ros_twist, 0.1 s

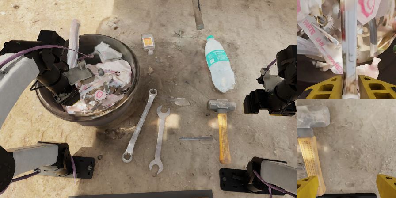R 197 -320 131, 7 1 -100, 0 -100 -1, 68. L 199 292 136, 9 -9 -99, -73 -68 -1, 18. Camera -113 12 734, 48 4 -88, 8 -100 -1

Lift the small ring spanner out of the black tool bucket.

right_twist: {linear: {x: 0.000, y: 0.000, z: 0.000}, angular: {x: 0.00, y: 0.00, z: 0.00}}
right_gripper: {position: 0.068}
left_twist: {linear: {x: -0.005, y: -0.040, z: 0.116}, angular: {x: -0.27, y: -0.22, z: 0.04}}
left_gripper: {position: 0.000}
